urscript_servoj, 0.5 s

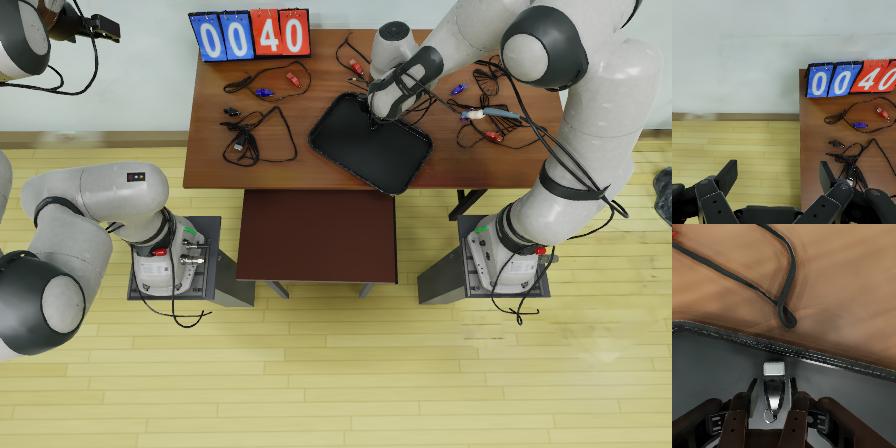R joints 40 25 1 -133 0 157 60, 393 -130 27, 0 -1 -100, -34 -94 1, 37. L joints 8 -64 3 -164 -2 128 10, 347 515 399, 47 1 -88, 1 -100 -1, 89. Camera -275 14 1048, 30 -1 -95, -1 -100 1
servoj([0.6898, 0.4311, 0.0092, -2.3280, -0.0060, 2.7486, 1.0449]) # right
rq_move(148) # right
servoj([0.1397, -1.1188, 0.0485, -2.8624, -0.0293, 2.2321, 0.1732]) # left
rq_move(0) # left

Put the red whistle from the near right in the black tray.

servoj([0.6891, 0.3645, 0.0106, -2.3361, -0.0043, 2.6903, 1.0434]) # right
rq_move(150) # right
